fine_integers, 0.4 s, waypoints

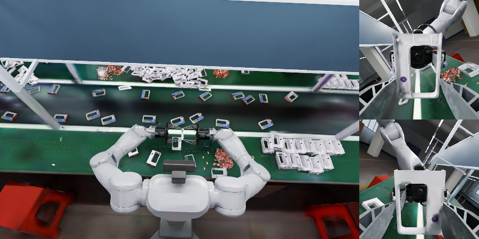R 395 -25 210, 0 100 0, 87 0 50, 63. L 407 -7 189, 0 -100 0, -87 0 -50, 63. Camera -147 10 1258, 52 -1 -85, 3 -100 3
39474,-2546,21042,-9141,-15765,-15824,6325,40714,-710,18851,9220,-15776,15836,6304

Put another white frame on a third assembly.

39474,-2546,21041,-9136,-15743,-15825,5174,40717,-710,18853,9212,-15765,15827,8260
